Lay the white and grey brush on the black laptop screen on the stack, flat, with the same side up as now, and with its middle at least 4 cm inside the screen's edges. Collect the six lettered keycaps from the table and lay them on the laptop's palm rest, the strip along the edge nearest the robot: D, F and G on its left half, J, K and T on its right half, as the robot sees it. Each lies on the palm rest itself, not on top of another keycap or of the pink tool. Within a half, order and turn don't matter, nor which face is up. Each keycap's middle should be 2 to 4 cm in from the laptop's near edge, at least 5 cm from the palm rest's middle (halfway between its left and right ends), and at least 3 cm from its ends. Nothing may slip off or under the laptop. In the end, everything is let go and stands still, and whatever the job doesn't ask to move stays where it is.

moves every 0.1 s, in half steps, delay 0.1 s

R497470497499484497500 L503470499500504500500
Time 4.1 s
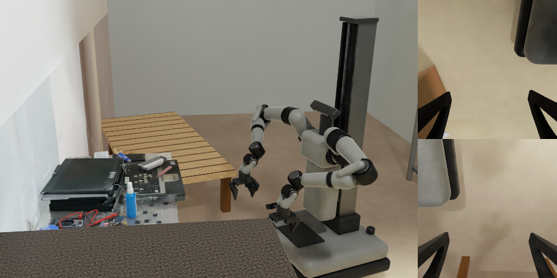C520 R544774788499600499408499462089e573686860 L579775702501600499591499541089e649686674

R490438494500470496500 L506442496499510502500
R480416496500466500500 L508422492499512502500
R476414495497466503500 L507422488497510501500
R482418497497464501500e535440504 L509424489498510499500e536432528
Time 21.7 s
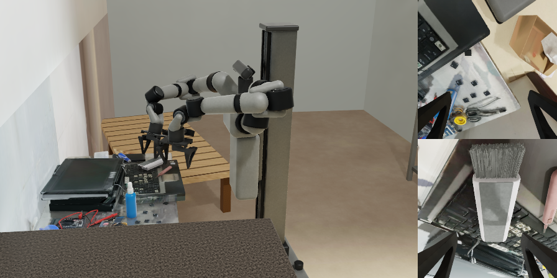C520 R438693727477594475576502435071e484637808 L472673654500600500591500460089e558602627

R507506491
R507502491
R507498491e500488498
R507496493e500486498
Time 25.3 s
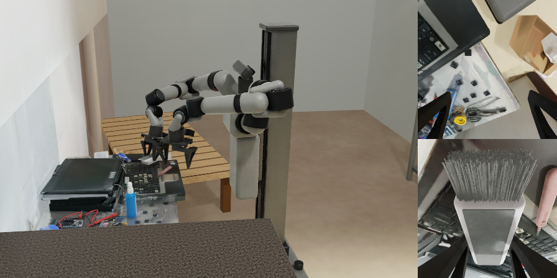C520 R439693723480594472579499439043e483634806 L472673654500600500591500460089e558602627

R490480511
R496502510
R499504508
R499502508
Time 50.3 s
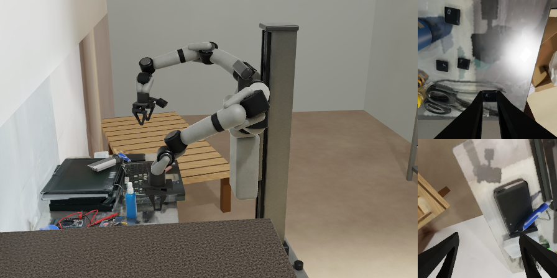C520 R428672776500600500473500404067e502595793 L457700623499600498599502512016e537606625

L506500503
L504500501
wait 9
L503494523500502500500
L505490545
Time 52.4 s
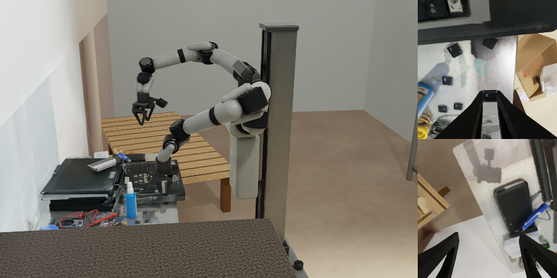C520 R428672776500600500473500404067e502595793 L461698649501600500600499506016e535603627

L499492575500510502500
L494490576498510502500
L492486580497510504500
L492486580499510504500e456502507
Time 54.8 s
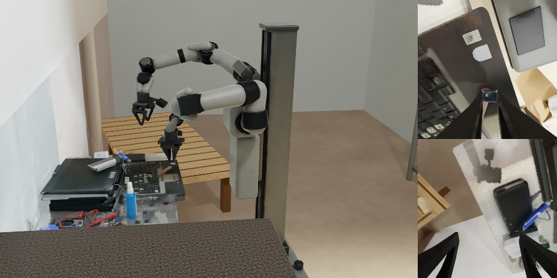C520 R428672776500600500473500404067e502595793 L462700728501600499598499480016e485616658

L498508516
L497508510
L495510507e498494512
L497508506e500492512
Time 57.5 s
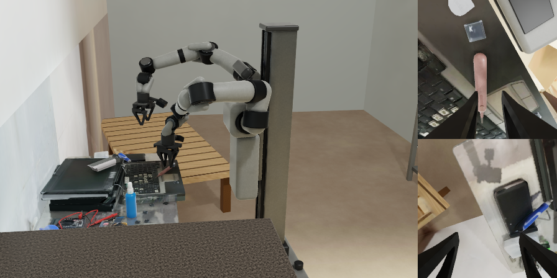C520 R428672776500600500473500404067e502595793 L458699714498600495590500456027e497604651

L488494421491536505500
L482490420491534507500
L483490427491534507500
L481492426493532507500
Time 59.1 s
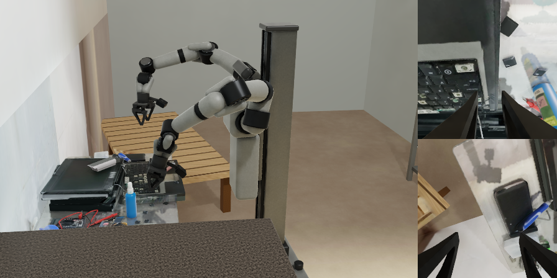C520 R428672776500600500473500404067e502595793 L446700661468595497509500400027e523599634

L493514442501524504500
L492516430499522504500
L499520443500512502500
L498520459
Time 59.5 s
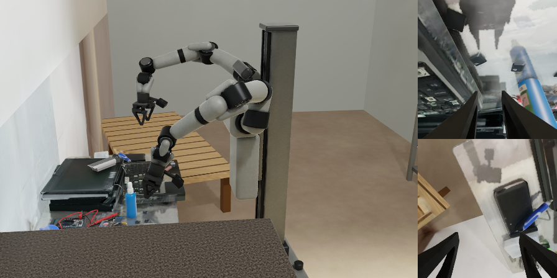C520 R428672776500600500473500404067e502595793 L444702651465594502494500400027e523601632

L499520465500502500500
L499518469
L499512478
L500512486
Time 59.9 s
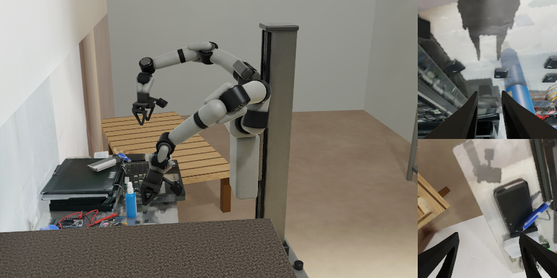C520 R428672776500600500473500404067e502595793 L443706645465594503492500400027e522603631

L500512490
L502512490
L501512492
L501512494
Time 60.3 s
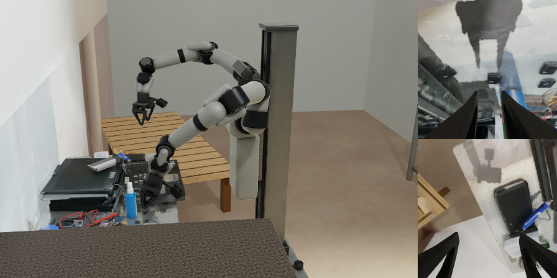C520 R428672776500600500473500404067e502595793 L443708643465594503493501400027e521605631

L501512492
L501510494
L501506496
hold
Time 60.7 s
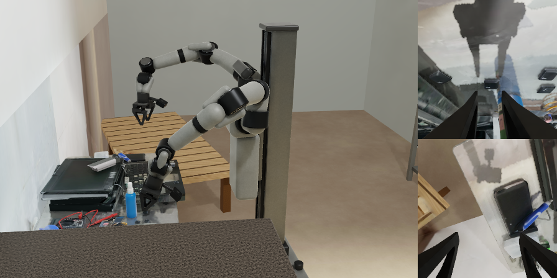C520 R428672776500600500473500404067e502595793 L443710642465594503493501400027e520605630

hold
hold
hold
hold
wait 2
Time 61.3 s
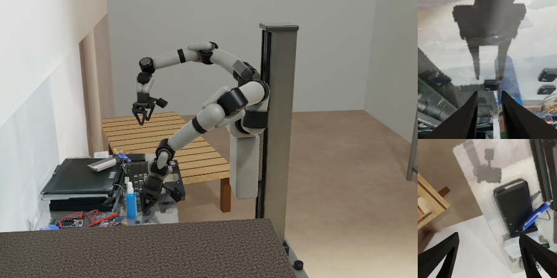C520 R428672776500600500473500404067e502595793 L443710642465594503493500400027e520606630

hold
L503504496500498500500
L503508492500494500500
L505510493
L503506492
L501502496
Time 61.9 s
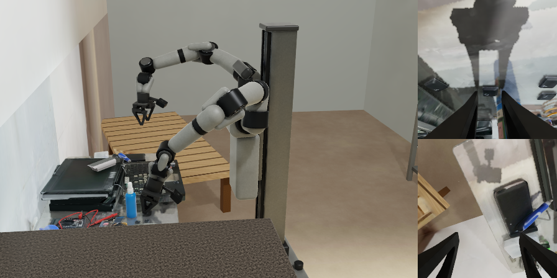C520 R428672776500600500473500404067e502595793 L443712642465594503494500400027e520606630

L501502496
L501502496500498500494
L501502496500498500494
L500504498500498500487
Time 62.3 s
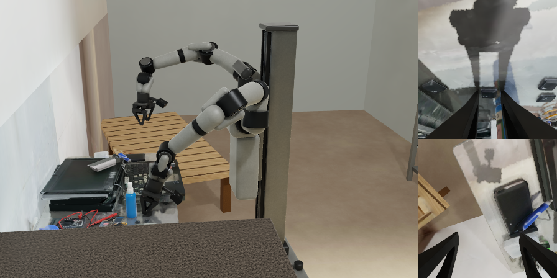C520 R428672776500600500473500404067e502595793 L443712641465594502494500400023e520607630

L502504502500498498492
L504492503500498498495
L503482505
L502464502
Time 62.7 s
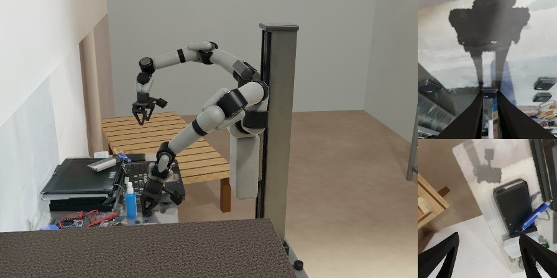C520 R428672776500600500473500404067e501595793 L443712640465594502495500400016e520606630

L500448502
L496438499500498502507
L496436501
L493454503
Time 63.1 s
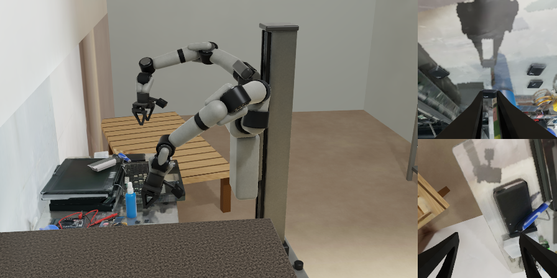C520 R428672776500600500473500404067e501595793 L444705640467594501495499400016e523603631

L493474505
L497488504
L499490504
L499492504
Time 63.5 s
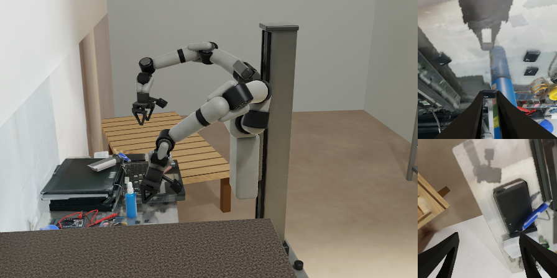C520 R428672776500600500473500404067e501595793 L443702640465594501495499400016e524602631

L499492504
L499492504
L499494504
L500496500
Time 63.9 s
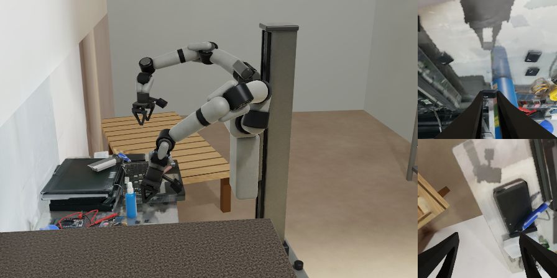C520 R428672776500600500473500404067e501595793 L443701641466594501495500400016e525602631

L498496500
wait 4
L513490518500502500500
L527482535500504500500
L541480549500506500500
L548484546498506500500
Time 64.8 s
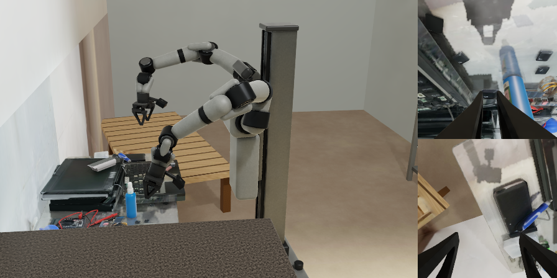C520 R428672776500600500473500404067e501595793 L446699647465594503493501400016e528600632

L544490541498506500500
L542490545500506500500
L543494547500506500500
L548496554500508500500e536502491
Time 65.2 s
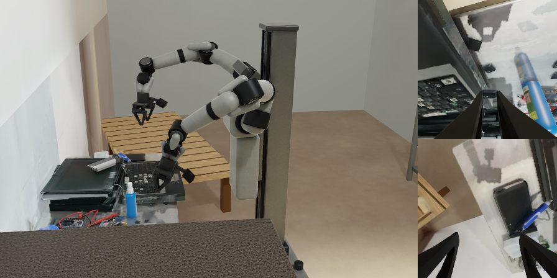C520 R428672776500600500473500404067e501595793 L455697656466594505488501401016e534598632

L530496531e524506488
L528498531498504502500
L536506532496506501500
L541508547500508500500
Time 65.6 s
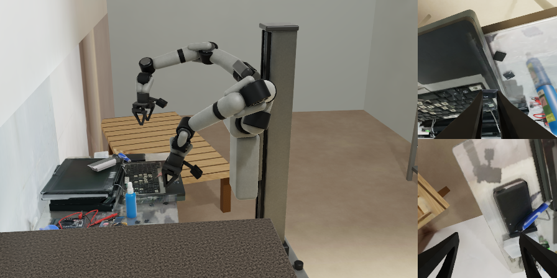C520 R428672776500600500473500404067e501595793 L462697665466594506484501401016e539598631

L524504526
L518508517498502502500
L518512515e502510488
L518516515e500512488
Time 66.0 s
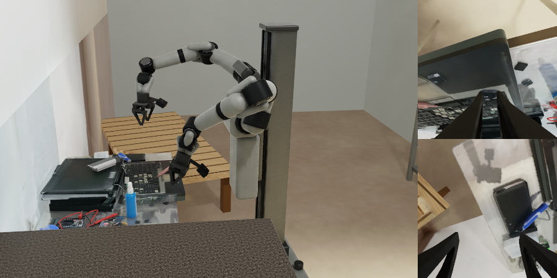C520 R428672776500600500473500404067e501595793 L467698672466594507481501402016e540598631

L511512510
L505512505
L504514501
L504516499
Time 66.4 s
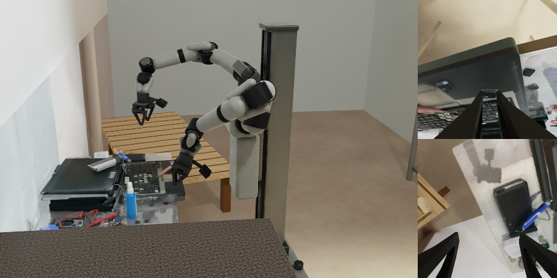C520 R428672776500600500473500404067e501595793 L469700674466594508481501402016e540600629

L508516501
L506514501
L506516503
L506514501e493510491
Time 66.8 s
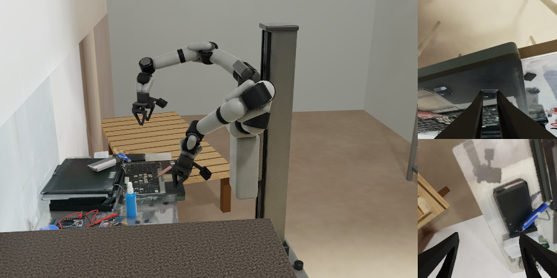C520 R428672776500600500473500404067e501595793 L469702674465594507482501402016e539601629

L506510499e497510491
hold
hold
hold
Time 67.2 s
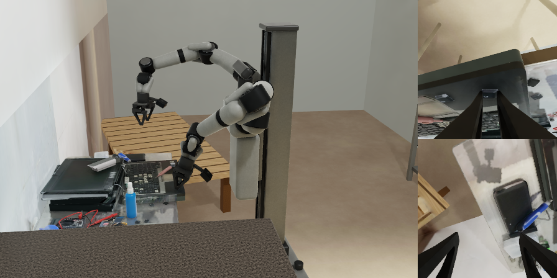C520 R428672776500600500473500404067e501595793 L470704674466594508482501402016e538602628

hold
hold
hold
L500498500500502500514
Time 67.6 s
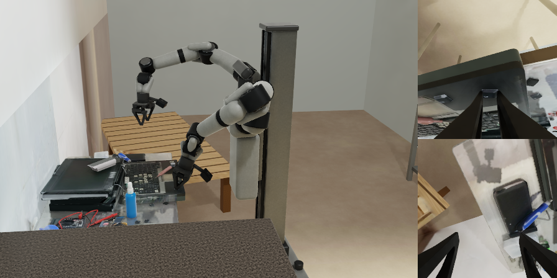C520 R428672776500600500473500404067e501595793 L470704674466594507481501402016e538602628

L500498500500502500509
L500498502500502500505
hold
hold
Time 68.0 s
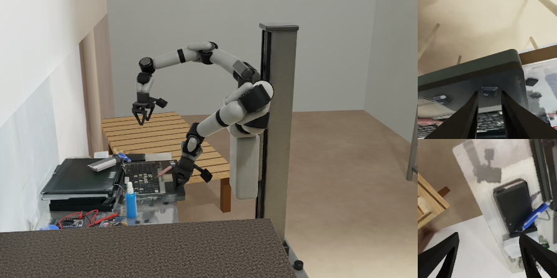C520 R428672776500600500473500404067e501595793 L470704674466594507480500402025e538602628

hold
L497484495
L494472489
L481468469500498502500
L467470450501494504500
L463480436501492506500
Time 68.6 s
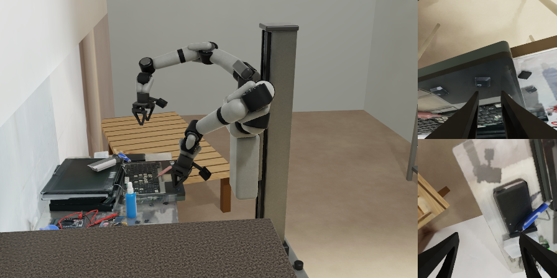C520 R428672776500600500473500404067e501595793 L468701671466594507479500402025e540601628

L464488432501494508500
L466492432501496508500
L468494434501494506505
L470498433501494506505
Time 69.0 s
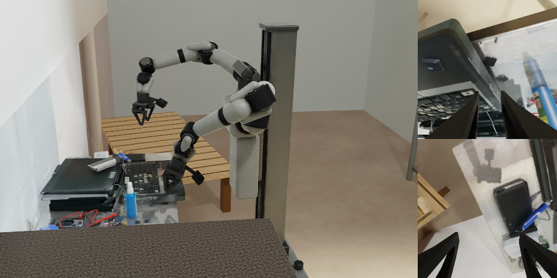C520 R428672776500600500473500404067e501595793 L461699658461592507483500401026e542602627

L468500432501494508500
L466502432501494508500
L464504434501494508500
L464506434501494508500
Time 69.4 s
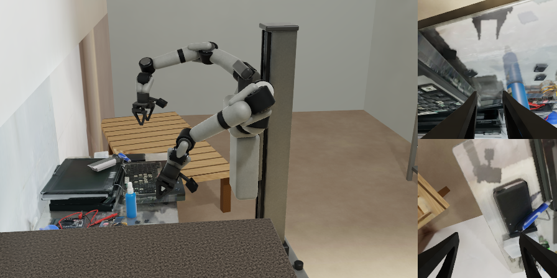C520 R428672776500600500473500404067e501595793 L455699644456590506487500401029e541603626

L461510439503494507500
L456514445501496506500
L457516453501498506500
L475512476
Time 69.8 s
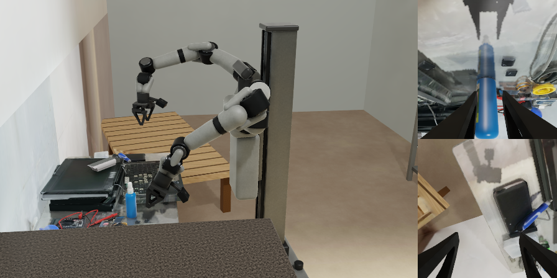C520 R428672776500600500473500404067e501595793 L447701632452587505491500400029e537606625

L480514483500498502500
L476516484
L473516480
L480514485
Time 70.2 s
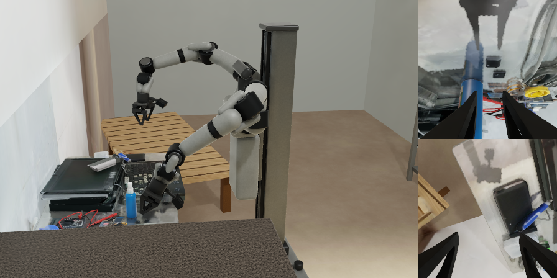C520 R428672776500600500473500404067e501595793 L442705627451587504492500400029e532608625

L485508494
L488508496
L490508498
L492510499
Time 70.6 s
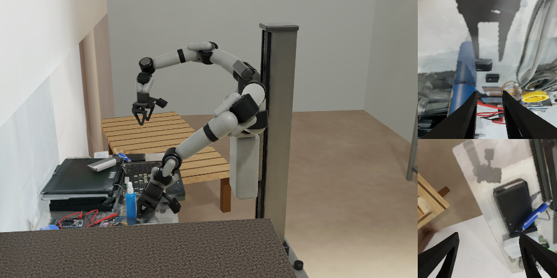C520 R428672776500600500473500404067e501595793 L440707625451587504492500400029e529610624

L492508501
L492506499e497510493
L492506499e497510493
L498508498
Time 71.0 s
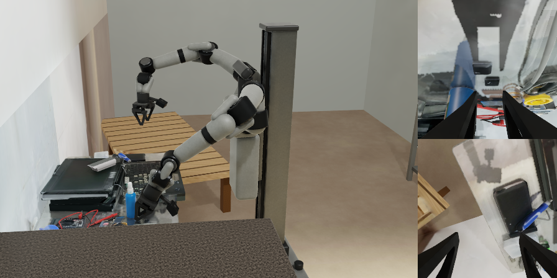C520 R428672776500600500473500404067e501595793 L438709625450586505491500400029e527611624

L507510493
L503502494
L501498494
L501498496
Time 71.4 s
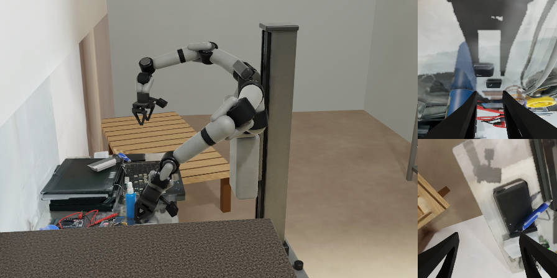C520 R428672776500600500473500404067e501595793 L438710625450587505491501400029e527612623

L501498496
L503498496
L503498496
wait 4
L497502495500492502500
L493506491500484502500
L494506497504488501500
L497504506
L493500507
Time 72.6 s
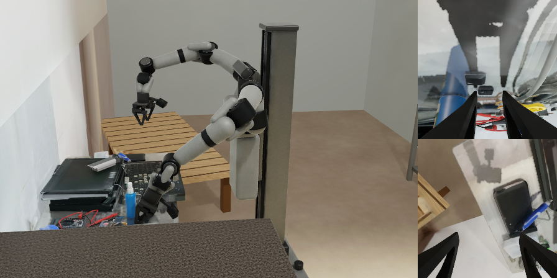C520 R428672776500600500473500404067e501595793 L438712623450587500498499400029e526613623

L491498509
L493500507
L493502507
L495502507502500502492
L495504507502500502492
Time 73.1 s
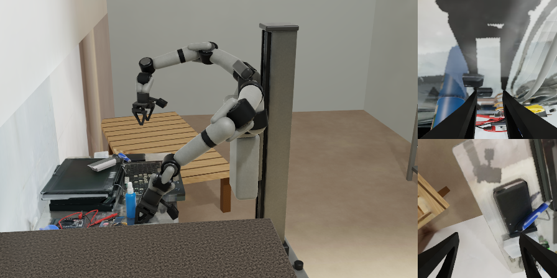C520 R428672776500600500473500404067e501595793 L438712622450587500498499400028e526613623

L495504509502500500486
L496504510502500498492
L498494512502500498495
L496482512
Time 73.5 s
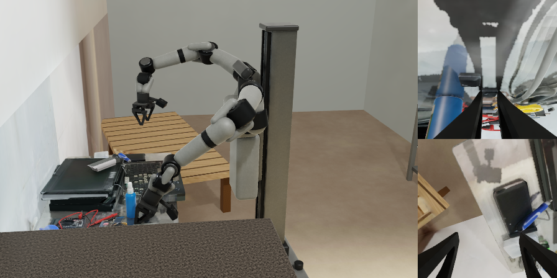C520 R428672776500600500473500404067e501595793 L438712622449586500499499400016e527613623

L496464510
L496450512
L491436509504500503506
L491434507
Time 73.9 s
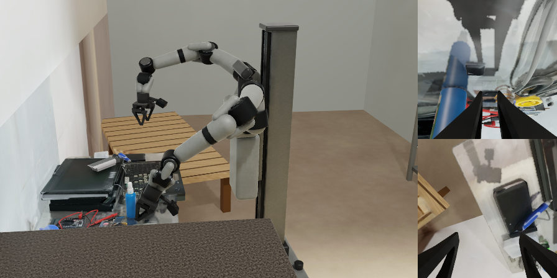C520 R428672776500600500473500404067e501595793 L439708622451587500499499400016e528611623

L491454509
L492476511
L494490513
L496492512
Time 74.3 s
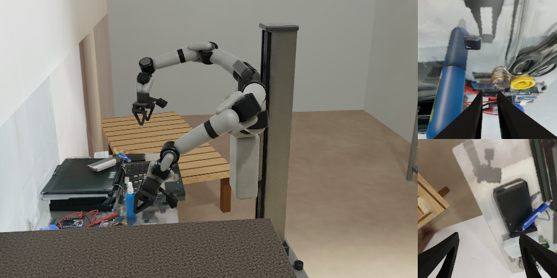C520 R428672776500600500473500404067e501595793 L438701622450586500499499400016e530609624

L496492510
L497494506
hold
hold
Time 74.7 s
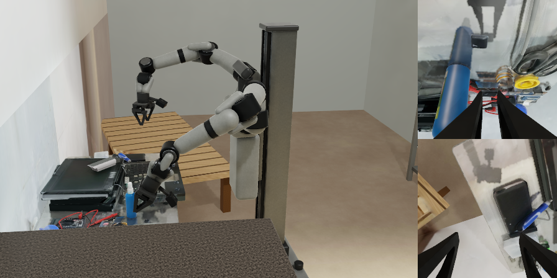C520 R428672776500600500473500404067e501595793 L438701623450586501499500400016e531608624

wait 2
L516494517500502502500
L532492531500504502500
L546492544498506500500
L550490542496506499500
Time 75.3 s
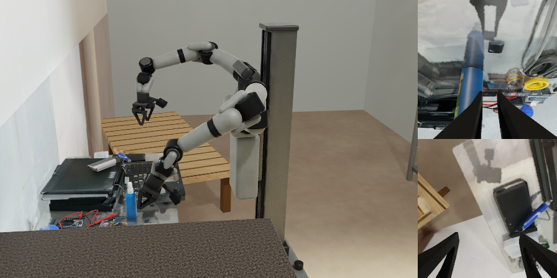C520 R428672776500600500473500404067e501595793 L442700629450586504496502400016e534607624

L543490539498506502500
L538490542498506502500
L537492546496508501500
L541490559496510501500
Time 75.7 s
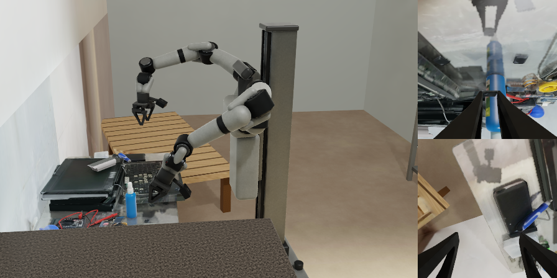C520 R428672776500600500473500404067e501595793 L450699639450586506491502400016e541605625

L526494530496506501500
L522496530496506499500
L524496544496508499500
L530496567498512500500
